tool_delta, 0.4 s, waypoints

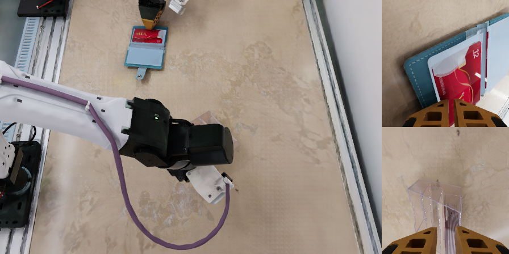R 31 649 253, 37 88 29, -70 47 -54, 13. L -114 731 689, -17 75 -64, -20 -66 -73, 0. Camera 753, 1 90 44, 100 -1 0

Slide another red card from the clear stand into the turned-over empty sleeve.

R500500501501501501499 L488475510511494498500
